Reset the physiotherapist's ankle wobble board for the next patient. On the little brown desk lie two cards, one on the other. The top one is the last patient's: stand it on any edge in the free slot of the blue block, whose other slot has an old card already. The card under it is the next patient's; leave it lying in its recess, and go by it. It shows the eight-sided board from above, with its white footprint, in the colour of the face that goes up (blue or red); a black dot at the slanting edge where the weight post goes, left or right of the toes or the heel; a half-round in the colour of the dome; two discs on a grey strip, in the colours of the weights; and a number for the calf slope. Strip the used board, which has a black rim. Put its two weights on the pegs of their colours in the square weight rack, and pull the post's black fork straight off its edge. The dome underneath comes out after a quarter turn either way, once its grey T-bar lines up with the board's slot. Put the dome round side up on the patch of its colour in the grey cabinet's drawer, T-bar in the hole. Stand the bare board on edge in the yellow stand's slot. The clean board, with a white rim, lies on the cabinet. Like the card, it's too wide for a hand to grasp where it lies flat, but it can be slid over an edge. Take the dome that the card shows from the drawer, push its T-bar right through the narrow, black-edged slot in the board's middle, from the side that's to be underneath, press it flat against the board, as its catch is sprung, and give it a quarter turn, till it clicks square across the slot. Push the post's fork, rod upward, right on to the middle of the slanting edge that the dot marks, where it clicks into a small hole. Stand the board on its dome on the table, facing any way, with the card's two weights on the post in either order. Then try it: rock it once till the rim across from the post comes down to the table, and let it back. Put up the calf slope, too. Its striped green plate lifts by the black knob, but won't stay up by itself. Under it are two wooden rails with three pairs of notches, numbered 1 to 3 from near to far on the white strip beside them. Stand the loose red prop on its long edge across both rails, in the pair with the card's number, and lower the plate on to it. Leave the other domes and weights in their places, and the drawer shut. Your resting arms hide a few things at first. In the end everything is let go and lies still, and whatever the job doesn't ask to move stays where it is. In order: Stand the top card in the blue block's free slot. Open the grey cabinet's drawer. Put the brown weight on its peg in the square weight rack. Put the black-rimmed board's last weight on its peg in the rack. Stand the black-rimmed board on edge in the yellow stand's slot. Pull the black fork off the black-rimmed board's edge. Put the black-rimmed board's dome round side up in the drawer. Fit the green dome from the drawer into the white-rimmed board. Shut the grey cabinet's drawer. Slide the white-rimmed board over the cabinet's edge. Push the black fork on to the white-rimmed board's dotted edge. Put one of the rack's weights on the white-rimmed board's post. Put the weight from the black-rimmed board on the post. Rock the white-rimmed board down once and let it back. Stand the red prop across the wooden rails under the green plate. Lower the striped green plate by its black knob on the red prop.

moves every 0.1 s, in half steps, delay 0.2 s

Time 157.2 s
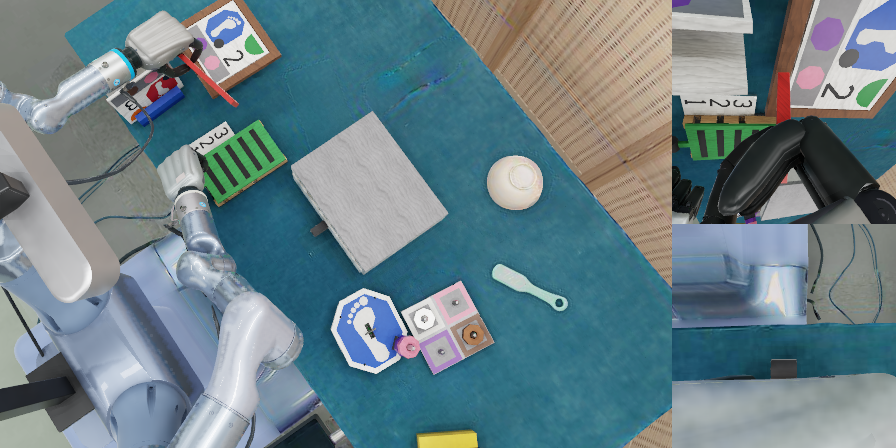C580 R427792319483598488442500582041e479698247 L429771375541590486566481572009e350686337

R500542500
R500524500502502501469
R500508500500502500469
R502498501500502500487
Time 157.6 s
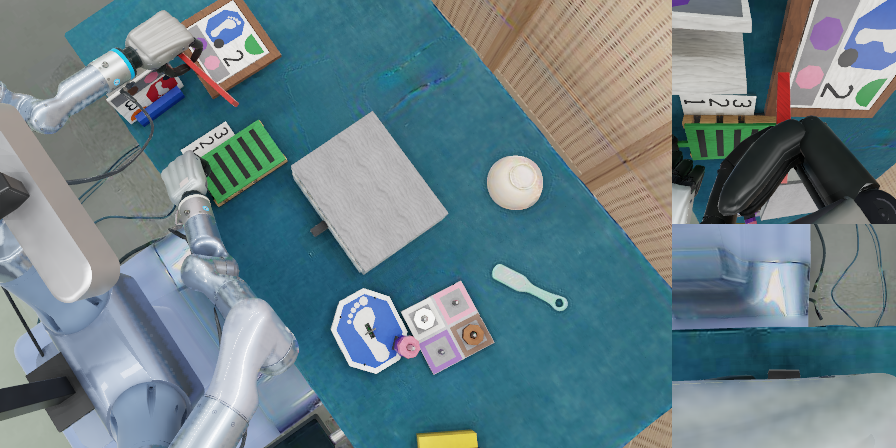C580 R427800318483598487442501581035e477706245 L429771375541590486566481572009e350686337

R502498501500500500493
R502500501500500500493
R502500501500500500493
hold
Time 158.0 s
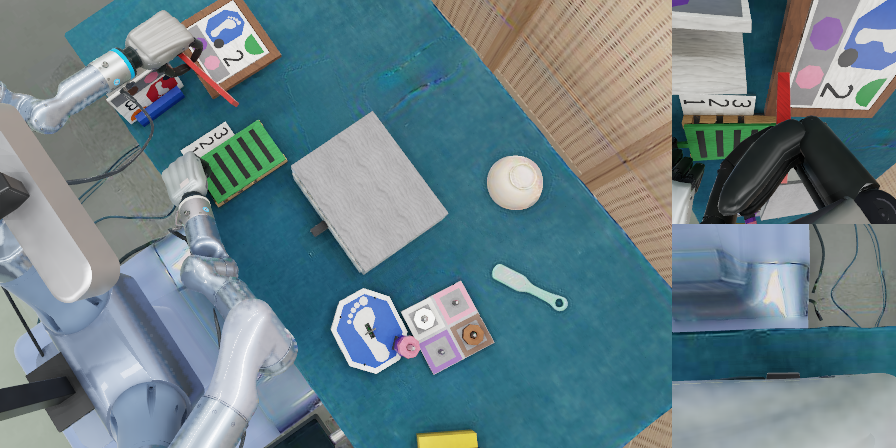C580 R427800318483598487443501582023e477707245 L429771375541590486566481572009e350686337

hold
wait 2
R505468504504500495490
R508436506506500492490
R514416511507500490490
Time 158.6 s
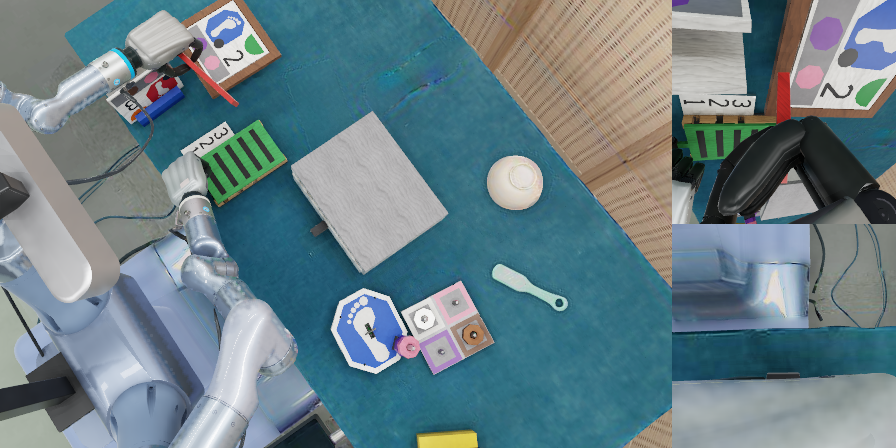C580 R427799318483598487443501582023e477705245 L429771375541590486566481572009e350686337

R519412514508500489490
R528412519508500489490
R535414524508500489490
R541420528508500489490
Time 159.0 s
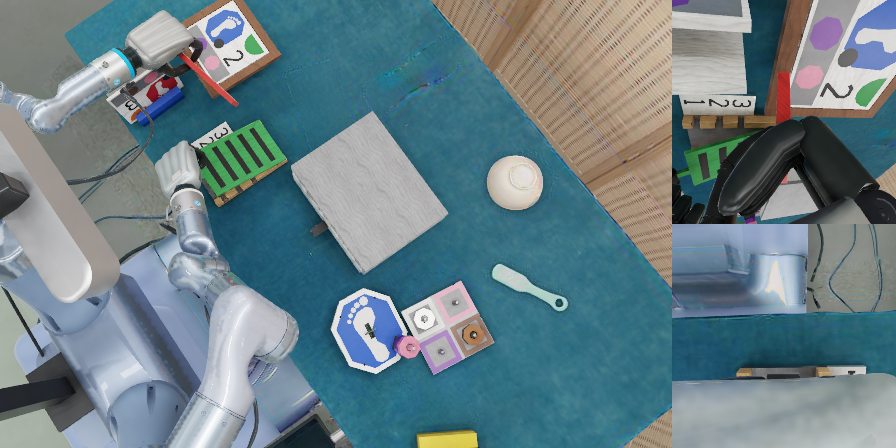C580 R429783320489599492443500582023e478689250 L429771375541590486566481572009e350686337

R546424532508500489490
R554432535508500489490
R557436538508500489490
R562444541507500488490
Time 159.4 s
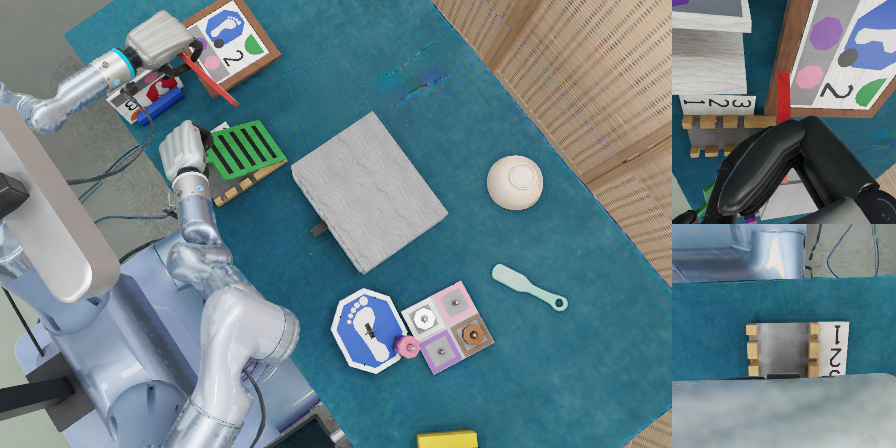C580 R437768326496600497443500582023e479674249 L429771375541590486566481572009e350686337

R565450544507500488490
R555464536504500491490
R546474529505500494490
R522486514
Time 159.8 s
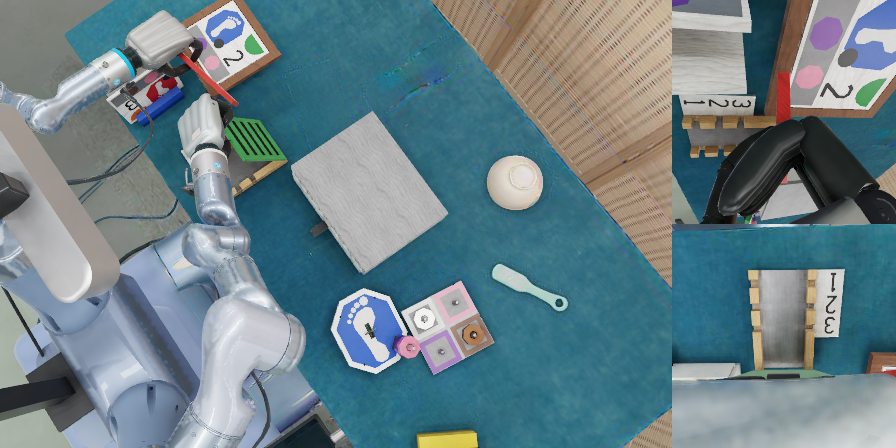C580 R449757334504600502443500582023e481668247 L429771375541590486566481572009e350686337

R506494505
hold
hold
hold
